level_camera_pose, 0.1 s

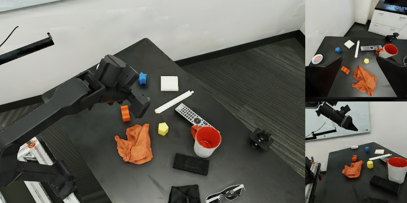R -48 666 469, 55 66 51, 67 1 -74, 86. Camera 936, 0 84 54, 100 0 0
R488667367555566551567501426086

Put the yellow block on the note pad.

R489669367554568550568501427086
